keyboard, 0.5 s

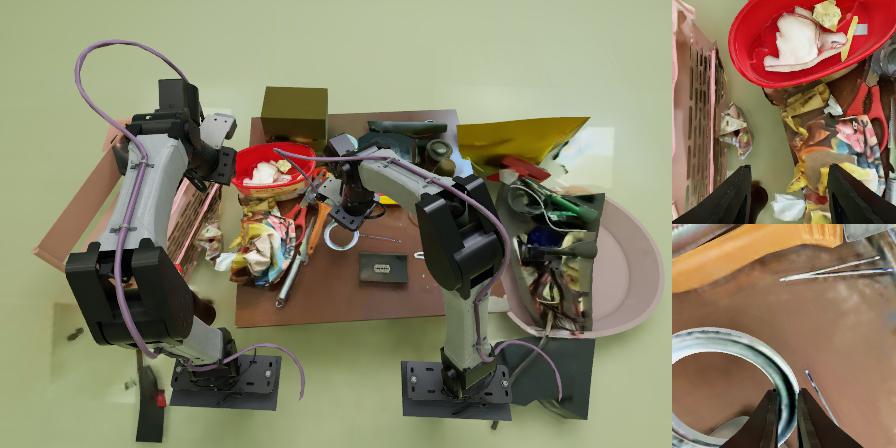R 38 784 437, -7 100 5, 61 0 79, 9. L -228 636 475, 9 91 41, 98 1 -22, 39. Camera 850, 0 87 48, 100 0 0

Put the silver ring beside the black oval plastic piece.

R> d103 f9 s47 x4
